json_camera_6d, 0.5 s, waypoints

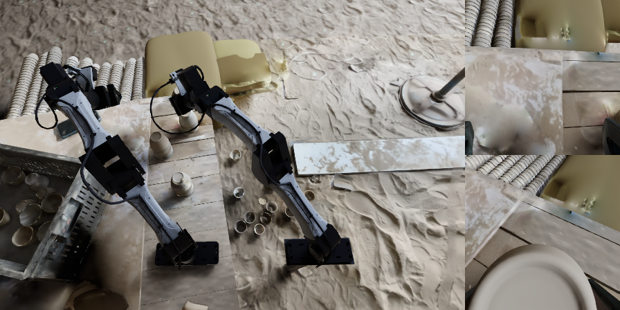R -186 -200 951, -53 -17 83, 75 -55 37, 68. L -430 -190 891, 6 -23 97, 97 -22 -11, 93. Camera 892, -2 -47 -88
{"right": {"position": [-0.186, -0.200, 0.951], "rotation": [-0.390, -0.820, -0.419, 0.750, -0.547, 0.372], "gripper": 0.068}, "left": {"position": [-0.430, -0.190, 0.891], "rotation": [-0.237, -0.948, -0.211, 0.970, -0.218, -0.111], "gripper": 0.093}}

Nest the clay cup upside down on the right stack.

{"right": {"position": [-0.178, -0.177, 0.967], "rotation": [-0.499, -0.788, -0.361, 0.735, -0.605, 0.305], "gripper": 0.066}, "left": {"position": [-0.453, -0.183, 0.873], "rotation": [-0.092, -0.966, -0.243, 0.994, -0.103, 0.030], "gripper": 0.094}}
